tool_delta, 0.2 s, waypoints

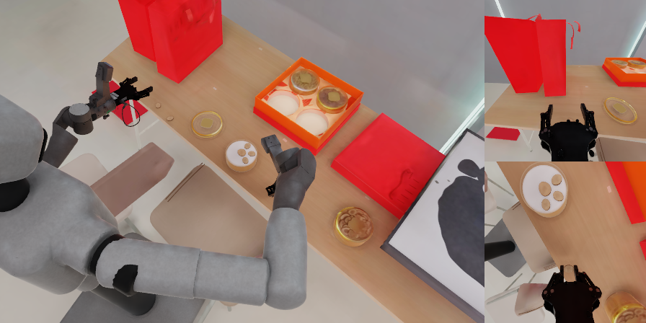R 108 1035 506, -8 98 20, 95 1 32, 25. L -364 962 900, 59 25 77, 80 -1 -61, 70. Camera 1096, 0 86 51, 100 0 0

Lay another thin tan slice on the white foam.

R545480502502500486494
